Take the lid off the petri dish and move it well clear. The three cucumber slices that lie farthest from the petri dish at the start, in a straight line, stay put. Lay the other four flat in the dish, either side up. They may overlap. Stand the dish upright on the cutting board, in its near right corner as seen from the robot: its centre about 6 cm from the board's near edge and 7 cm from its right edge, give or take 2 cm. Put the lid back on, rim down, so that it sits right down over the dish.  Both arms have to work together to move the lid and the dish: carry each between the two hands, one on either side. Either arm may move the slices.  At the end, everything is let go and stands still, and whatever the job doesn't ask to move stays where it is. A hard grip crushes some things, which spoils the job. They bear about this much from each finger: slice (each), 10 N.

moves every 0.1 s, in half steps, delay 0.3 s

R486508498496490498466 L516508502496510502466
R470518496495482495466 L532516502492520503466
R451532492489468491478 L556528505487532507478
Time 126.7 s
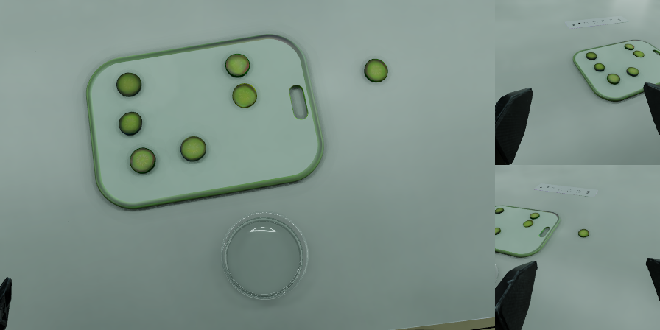C577 R573635268454529584588504547083e566641202 L435637253526525593596495474082e457646191

R437540489487458488495e515476476 L572534504485542510495e489476471
R425546487486450486500e525470477 L584540506482550514500e481472470
R419546488488446486500 L592540507484556514500
R415546490489446487500 L595540511486556514500
R419550486490446483500 L594544507486556516500
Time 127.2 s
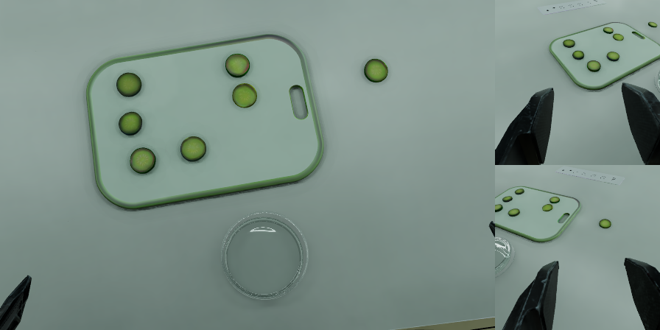C577 R563642267439540569576503565049e567639201 L445644254545536582588495454049e456644189

R419550484490446481500e536478516 L592546505486556518500e455474507
R417550484492444481500e543474525 L592546505487556521500e446470514
R417550484492446481500 L592544505489556521500
R415550484494448483500 L596542503490554517500
R419550484496448479500 L590546503491552521500
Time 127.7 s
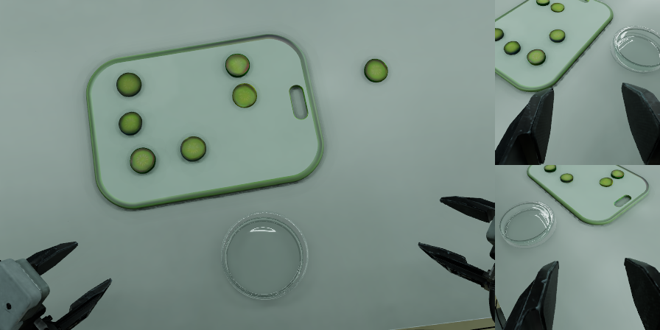C577 R546653264424554537544501590049e573636204 L464654255567553553562499422049e449640190

R421552483496446479500 L589548498491552521500
R430548482496452481500e514498572 L581546497492548519500e470498581
R440546483496458481500e508498569 L573542497494544519500e480500582
R454536482498468486500 L553536494492532515500
R463526488499476492500 L539528495495522511500
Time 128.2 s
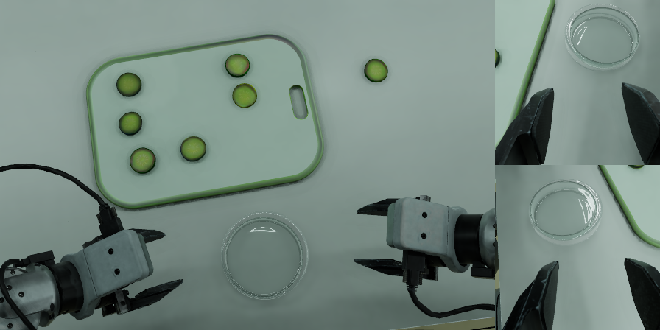C577 R528662262424565505506499600049e578635215 L484662257574564521527501404049e440639202

R483516492499488494500 L517518496497512506500
R492506499 L506508499
hold
R498496504 L502496504
R498496504 L501496506
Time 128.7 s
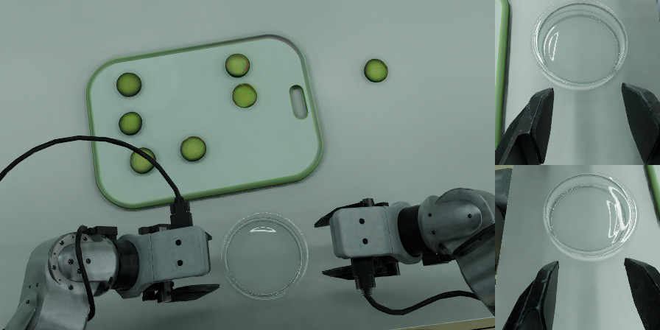C577 R522668259429570491490502599049e578635224 L492668256571570506510498401049e438639213

R497496506 L501496506
R498496504 L499496506
R500496502 L500498504
hold
hold
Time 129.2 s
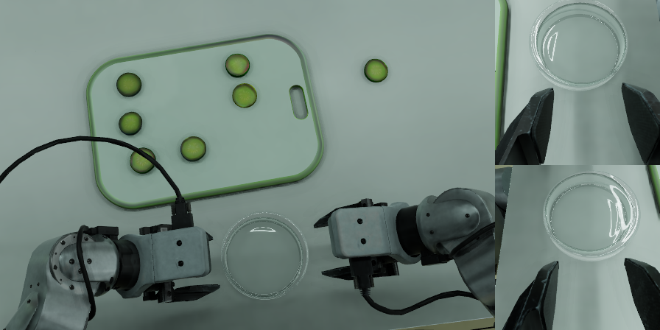C577 R522668260429570492490501599049e578635224 L492667256571570506510499400049e438639213

hold
hold
R496520500 L502518502
R492542499 L504538502
R488554497 L506552501
R489556493 L506552499
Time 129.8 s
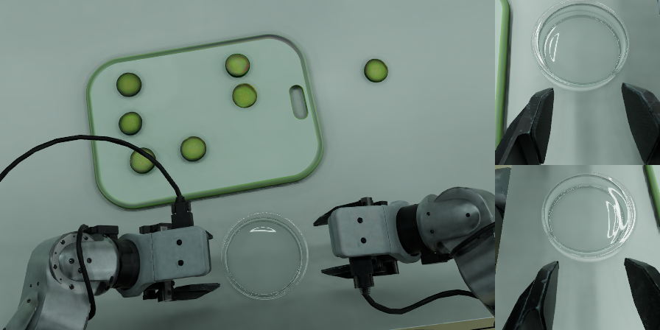C577 R521669260429570492490500599049e578636224 L492669257571570507510500401049e439640213

R487538492 L510536497
R485524492 L515522496
R483510492 L519510494
R481504492 L519504494
R485494492 L513494493
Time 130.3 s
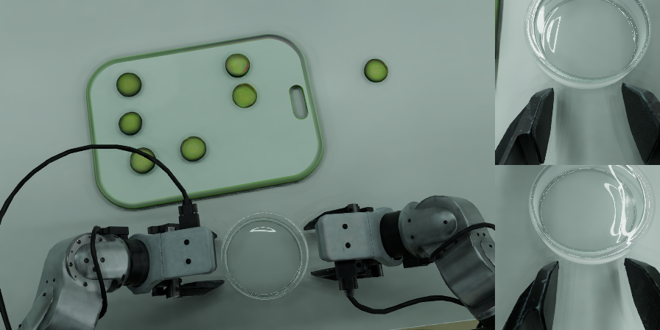C577 R519677259429570493490500600049e576638223 L493676257571570507510500401049e441642212

R487482492 L511482495
R489464493499496506500 L512462497
R489448493499494506500 L512446497
R511448495499496506500 L534448498
R531458496499496506500 L554456500501502494500
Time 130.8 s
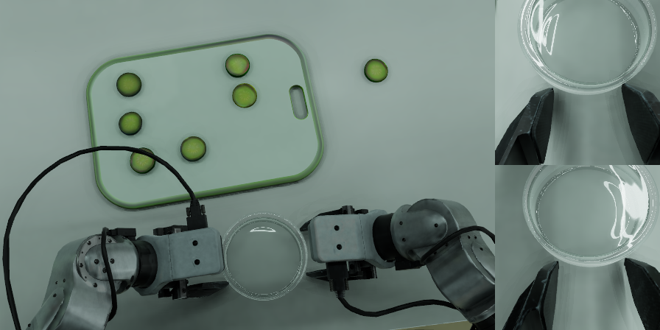C577 R518676260431572494492500600049e576638223 L494676257569572507511500401049e442642214

R561474497497496506500 L585474500499502494500
R574484501499494508500 L597488501499502494500
R586490502499494510500 L608496503501502494500
R586488504501492510500 L610500503501502494500
R588488506501492510500e526458499 L610500503
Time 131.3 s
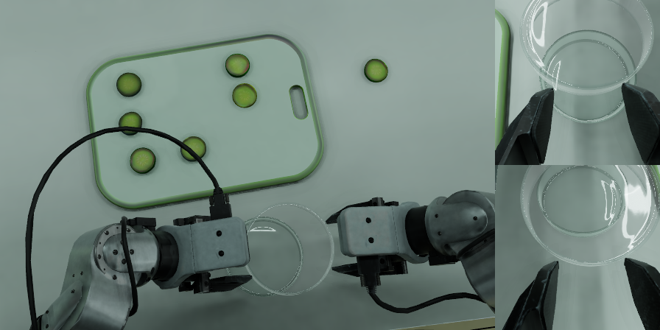C577 R530670261432574495494501600049e580633222 L506667259571570507511499401049e447645223

R588488506501492510500e525460509 L610500503500502496500
R580490503501494512500 L602500502502504496500
R572492504501496512500 L594500503503504494500
R550504504503496510500 L572512502504504496500
R532518502503496508500e499500524 L554522502504504496500
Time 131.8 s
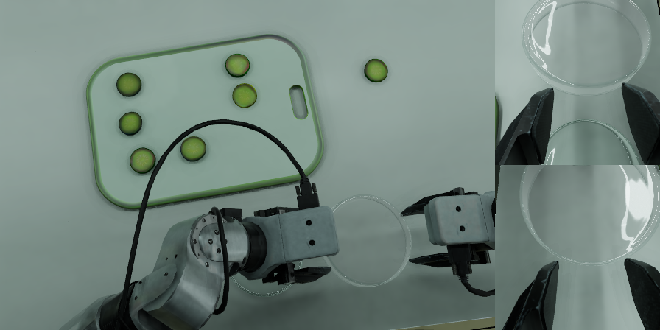C577 R552671263432573493492502600049e585626221 L528667260573568507511497401049e462649233

R510528497501496508500e500500520 L534524500507504495500
R501530494499496506500 L527518497507504495500
R495518493499498506500 L519506496507504495500
R493506495 L518494498507506495500
R493500495 L516486500507506493500
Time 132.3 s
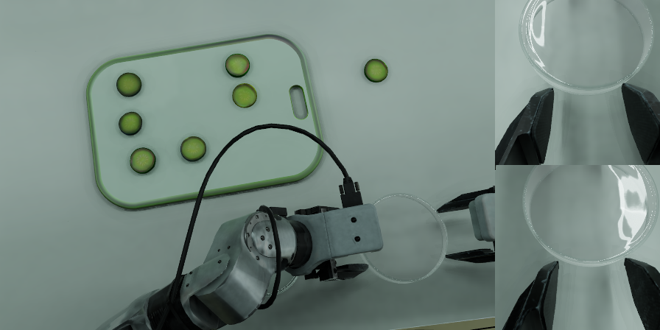C577 R560675264431572493491501600049e585625224 L536674261573568507512496401049e470651233

R493500495 L516484498507506493500
R493500495 L516482498507504493500
R495500495 L518484498505504493500
R495500495 L517484496505504495500
R495498495 L516484498505504495500
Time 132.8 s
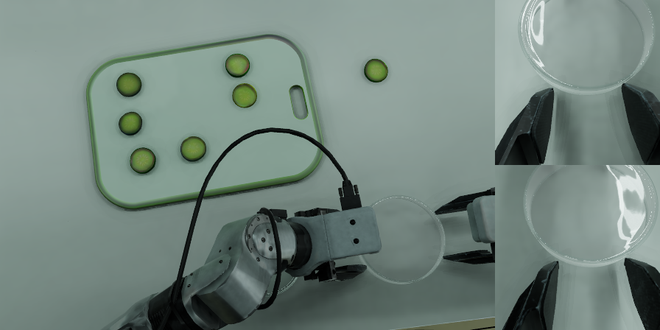C577 R560676264430571494491500600049e585626225 L536675261573568507512497401049e470651232

R493498495 L516484498505504495500
R493498495 L516484498505504495500
R493498495 L516484498505504493500
R495498495 L516484498505504493500
R495498495 L516482498505504493500
R494498497 L516482498507504495500
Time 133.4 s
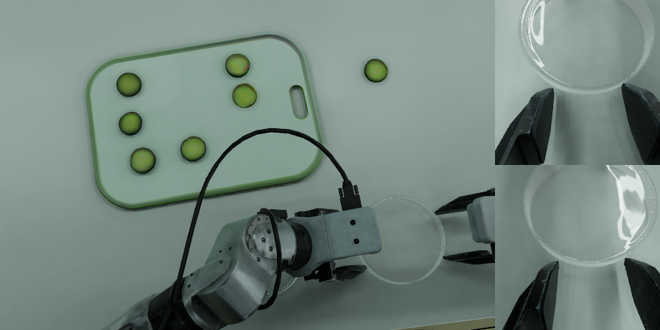C577 R560676264430571494491500600049e585626225 L536675261572569507512497401049e470651232

R494498497 L516482498507504495500
R495506495 L516492498505504493500
R495514495 L516502498505504493500
R494518497 L516508500505504493500
R492518497 L516508500505504495500
R498510498e502490516 L508498499505504495500
R504504496e506484519 L500494498505504495500
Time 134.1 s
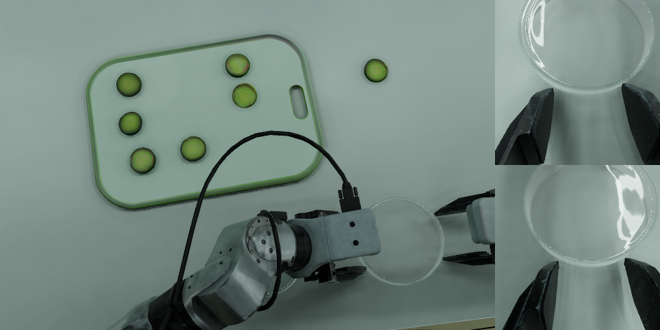C577 R560677264430571494491500600049e585626226 L536678261573568507512497401049e469651231

R510500497 L494492497502504496500
R518498500 L488490499
R520486502 L488468497
R518474504 L487448494
R515460506 L468444500
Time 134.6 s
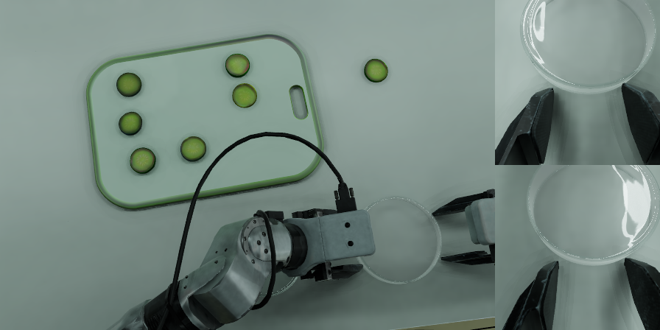C577 R561678264429570491488500599049e585625228 L535678262574567509511501401049e467651231

R515454508e520450500 L444454510498498502500
R513454510e520448504 L410476528498496504494
R511462505 L390488541498496502494
R501478506 L375498554498496502500
R505488507 L375496556498496500500
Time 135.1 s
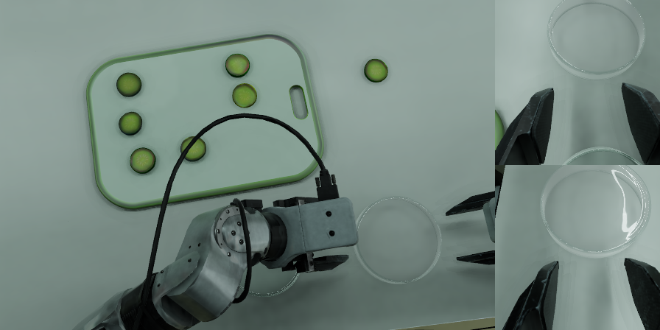C577 R564671264430571490488501599049e587621228 L526668265574567510512502401047e461648233

R507494507 L370498559
R509496505 L370498559498496500500
R511498505e503484508 L368498561498494502500
R511498507e503482510 L366498561498494502500
R507498505 L377498556498494502500
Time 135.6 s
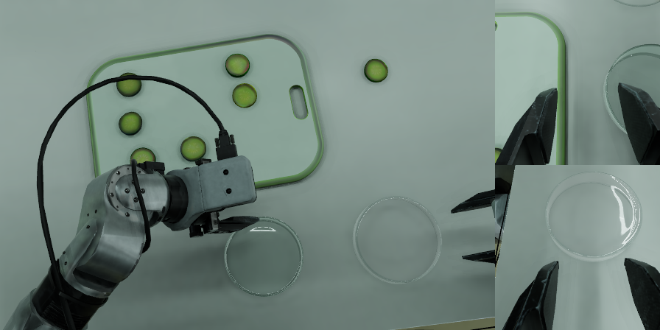C577 R563669263428569490488501599049e588616229 L498669277571569511515501401043e447642232

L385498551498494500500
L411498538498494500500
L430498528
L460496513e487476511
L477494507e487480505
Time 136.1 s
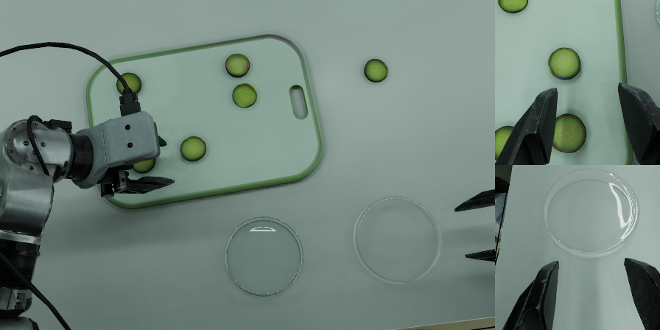C577 R564668264429570492489501599049e589615229 L474670288569571512517500401043e441636235

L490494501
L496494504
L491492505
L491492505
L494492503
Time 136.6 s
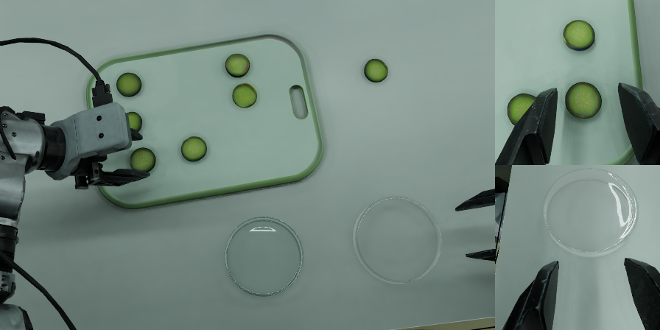C577 R564668264429570492489501599049e589614230 L470671289570571511517498401043e440633237

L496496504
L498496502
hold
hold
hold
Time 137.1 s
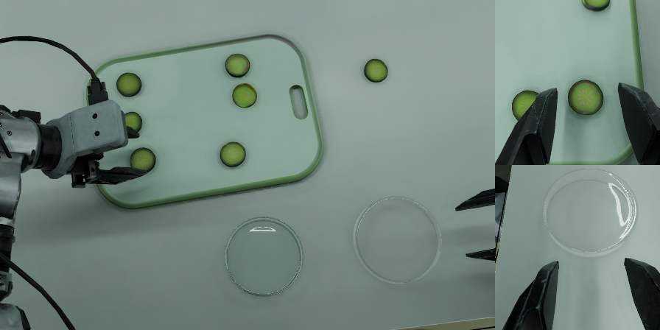C577 R564668264429570492489501599049e589614230 L469670290569571512518499402043e440632237

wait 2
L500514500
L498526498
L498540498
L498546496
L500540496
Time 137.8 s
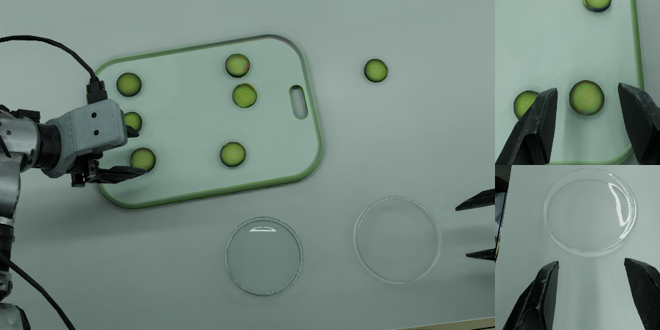C577 R564668264429570492489501599049e589614230 L469671290570570512519499402043e440633238

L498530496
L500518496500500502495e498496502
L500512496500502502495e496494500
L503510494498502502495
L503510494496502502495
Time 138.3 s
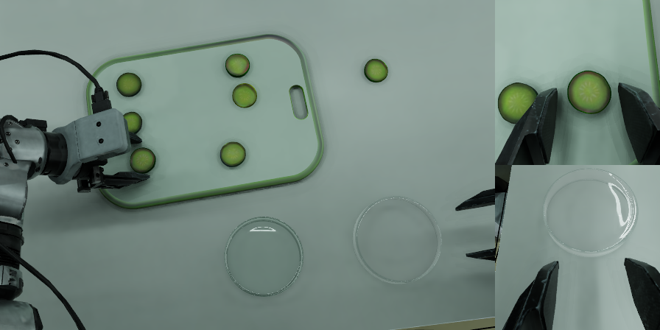C577 R564668264429570492489501599049e589614230 L468677290570570513519500402041e442634238

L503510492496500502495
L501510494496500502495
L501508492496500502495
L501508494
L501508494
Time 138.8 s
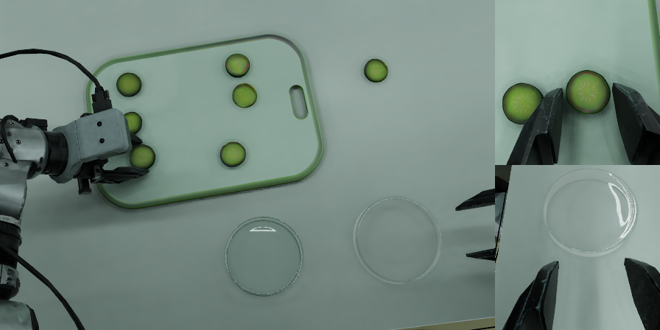C577 R564668264429570492489501599049e589614230 L469677290570570514519501402033e441633238

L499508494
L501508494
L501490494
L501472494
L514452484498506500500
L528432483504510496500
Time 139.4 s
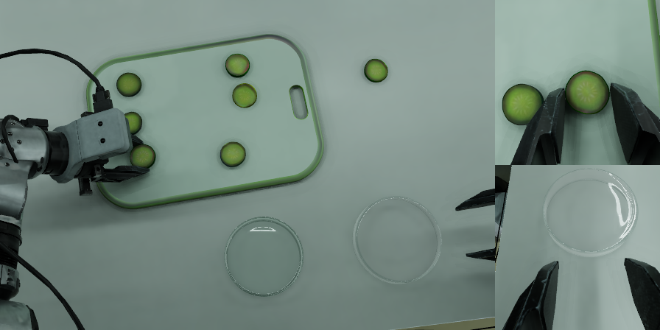C577 R564668264429570492489501599049e589614230 L469677290569571514519501402031e440633238

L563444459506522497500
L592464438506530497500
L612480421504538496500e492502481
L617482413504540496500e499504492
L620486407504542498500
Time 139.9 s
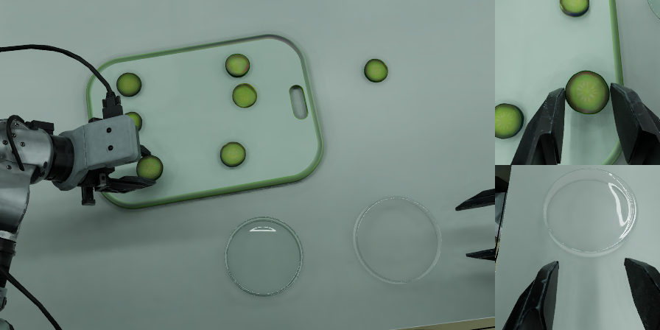C577 R564668264429570492489501599049e589614230 L477670281570572504508497400031e438632234

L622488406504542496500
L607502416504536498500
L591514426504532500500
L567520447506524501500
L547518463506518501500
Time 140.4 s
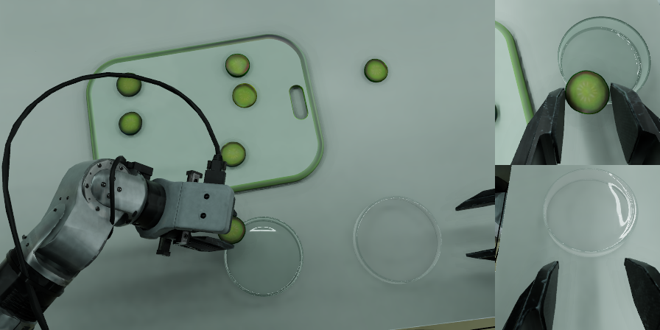C577 R564668264429570492489501599049e589614230 L502668261570570482478497402031e440635234

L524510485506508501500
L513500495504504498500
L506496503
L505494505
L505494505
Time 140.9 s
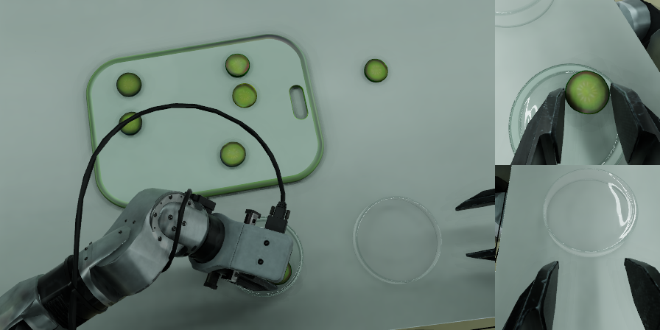C577 R564668264429570492489501599049e589614230 L511672253566571475468497405031e445639236

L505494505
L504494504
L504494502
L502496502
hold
